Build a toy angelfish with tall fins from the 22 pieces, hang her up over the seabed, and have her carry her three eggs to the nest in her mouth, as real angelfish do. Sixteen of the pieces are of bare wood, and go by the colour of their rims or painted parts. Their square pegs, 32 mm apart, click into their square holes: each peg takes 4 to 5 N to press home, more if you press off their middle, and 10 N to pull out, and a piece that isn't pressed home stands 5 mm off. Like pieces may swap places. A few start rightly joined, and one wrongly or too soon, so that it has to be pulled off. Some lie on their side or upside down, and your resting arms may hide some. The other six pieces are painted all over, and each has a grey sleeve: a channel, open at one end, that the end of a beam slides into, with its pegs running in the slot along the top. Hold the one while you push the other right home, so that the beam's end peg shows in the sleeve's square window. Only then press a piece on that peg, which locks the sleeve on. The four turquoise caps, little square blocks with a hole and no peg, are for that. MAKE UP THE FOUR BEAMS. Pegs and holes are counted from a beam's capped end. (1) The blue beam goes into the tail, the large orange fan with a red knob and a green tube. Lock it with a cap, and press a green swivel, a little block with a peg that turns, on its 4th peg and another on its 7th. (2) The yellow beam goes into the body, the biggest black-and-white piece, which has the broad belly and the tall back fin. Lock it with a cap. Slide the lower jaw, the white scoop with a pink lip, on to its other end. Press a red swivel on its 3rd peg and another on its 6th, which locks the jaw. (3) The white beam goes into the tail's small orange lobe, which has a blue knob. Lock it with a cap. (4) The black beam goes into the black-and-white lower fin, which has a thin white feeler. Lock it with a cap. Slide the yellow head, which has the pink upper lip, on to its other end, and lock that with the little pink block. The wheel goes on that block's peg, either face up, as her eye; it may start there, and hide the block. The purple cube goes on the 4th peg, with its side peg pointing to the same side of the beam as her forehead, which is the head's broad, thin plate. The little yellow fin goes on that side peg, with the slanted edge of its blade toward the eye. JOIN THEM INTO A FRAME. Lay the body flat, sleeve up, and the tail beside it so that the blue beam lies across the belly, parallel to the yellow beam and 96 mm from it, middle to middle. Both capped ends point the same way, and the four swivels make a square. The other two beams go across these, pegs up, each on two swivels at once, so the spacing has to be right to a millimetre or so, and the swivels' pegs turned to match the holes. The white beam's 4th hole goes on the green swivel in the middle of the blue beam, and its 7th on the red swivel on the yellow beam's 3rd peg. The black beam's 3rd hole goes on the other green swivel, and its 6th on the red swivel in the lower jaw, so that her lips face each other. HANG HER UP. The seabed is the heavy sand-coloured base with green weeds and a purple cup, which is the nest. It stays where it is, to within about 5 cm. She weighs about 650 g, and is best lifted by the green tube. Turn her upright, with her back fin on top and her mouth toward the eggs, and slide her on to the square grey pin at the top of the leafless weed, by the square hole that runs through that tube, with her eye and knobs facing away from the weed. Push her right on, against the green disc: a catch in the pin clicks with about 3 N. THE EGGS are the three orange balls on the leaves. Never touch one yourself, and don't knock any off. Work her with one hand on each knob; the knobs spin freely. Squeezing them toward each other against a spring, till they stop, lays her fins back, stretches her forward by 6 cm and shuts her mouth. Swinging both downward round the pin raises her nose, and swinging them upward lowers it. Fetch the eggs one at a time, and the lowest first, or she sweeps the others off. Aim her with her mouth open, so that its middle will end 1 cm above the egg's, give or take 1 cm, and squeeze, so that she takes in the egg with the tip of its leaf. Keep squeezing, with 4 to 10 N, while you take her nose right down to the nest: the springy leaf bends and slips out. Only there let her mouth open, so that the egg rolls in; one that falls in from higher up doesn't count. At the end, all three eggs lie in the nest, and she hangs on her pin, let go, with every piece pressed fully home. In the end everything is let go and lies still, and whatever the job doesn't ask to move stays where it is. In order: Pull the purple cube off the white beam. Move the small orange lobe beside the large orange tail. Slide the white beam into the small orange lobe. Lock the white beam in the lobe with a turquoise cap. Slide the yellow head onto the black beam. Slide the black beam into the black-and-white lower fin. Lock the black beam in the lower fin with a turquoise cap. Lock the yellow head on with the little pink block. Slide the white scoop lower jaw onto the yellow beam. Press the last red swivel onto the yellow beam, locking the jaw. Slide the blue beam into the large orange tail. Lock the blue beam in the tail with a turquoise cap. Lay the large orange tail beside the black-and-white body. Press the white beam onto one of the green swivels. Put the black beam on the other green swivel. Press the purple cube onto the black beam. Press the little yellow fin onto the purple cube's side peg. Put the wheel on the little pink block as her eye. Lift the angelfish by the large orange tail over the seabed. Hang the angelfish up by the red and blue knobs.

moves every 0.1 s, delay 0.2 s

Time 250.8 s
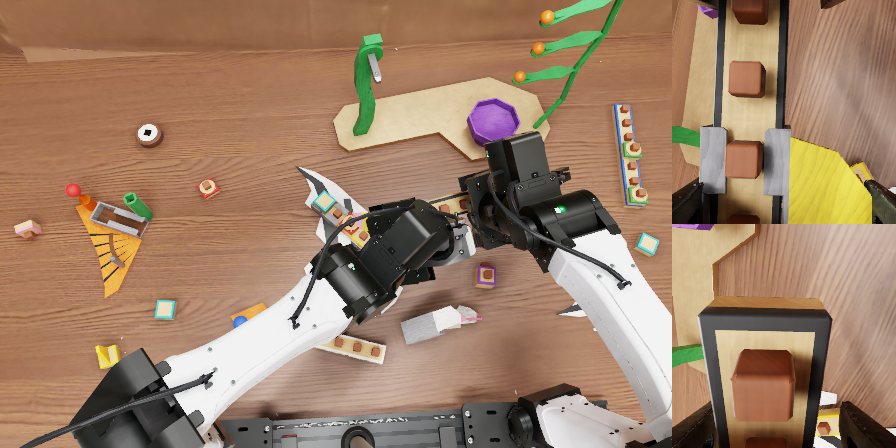C570 R547681329492587549529549418058 L525680317538572559530551419074

R505499502 L489511500498498503490
R505499502 L489511499498498503490
R505499502 L491511498498499503490
R505499502 L492510498498499503490
R505499502 L493509498498499502490
R504499502 L493509498498499502490
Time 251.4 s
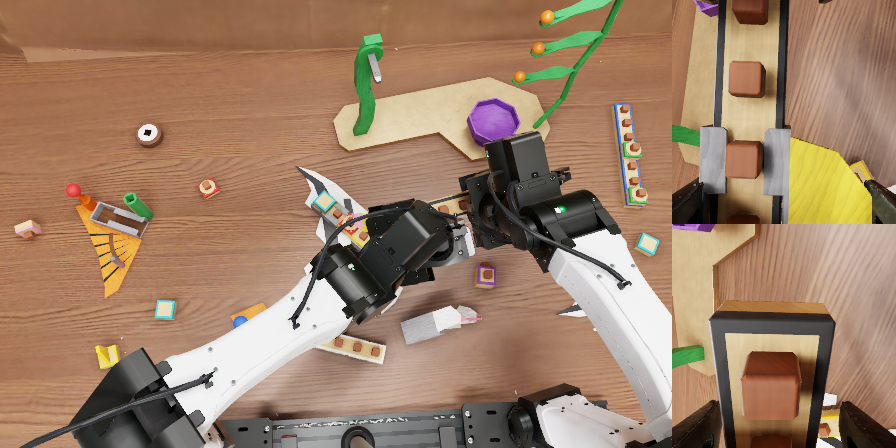C570 R547681329492587549529549418058 L525681317537572558530551419074

R503499502 L493509498498499502490
R502499501 L493509498498499502490
L493509498498499502490
L494507498
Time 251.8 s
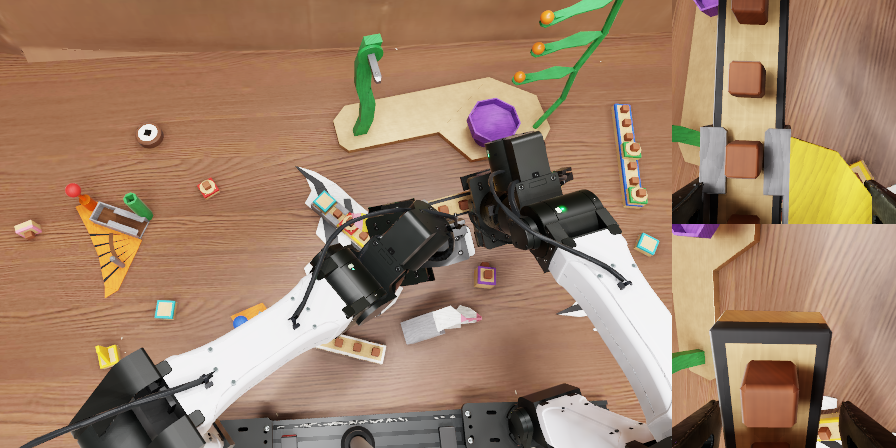C570 R548681329493587549528549417058 L525682316537573558529550419074

L495504500
L496502500
L497501500
L497501501
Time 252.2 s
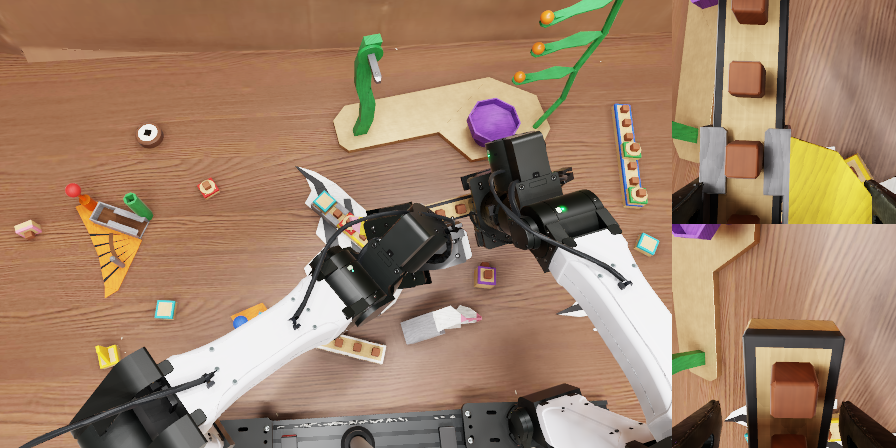C570 R548681329493587549528549417058 L524683316536573558529550418074

L497500501
L497500501
L497500501
L497500501
L497500501
L498500500
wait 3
